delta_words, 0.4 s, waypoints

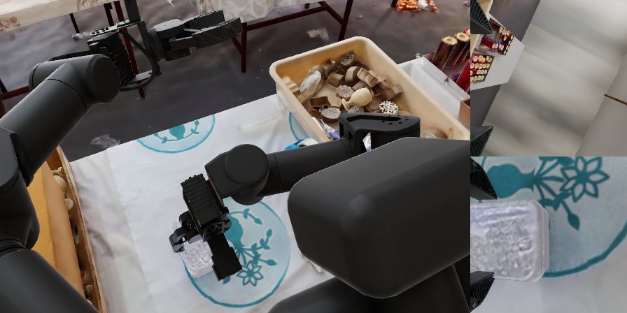R -84 849 388, -9 98 18, -90 0 -44, 89. L 11 431 635, 93 -10 36, 29 -44 -85, 108. Camera 880, 0 80 59, 100 0 0

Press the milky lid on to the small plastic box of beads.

R right 2 up 8 tipnear 1 close 11 L right 1 down 1 tipaway 0 close 1
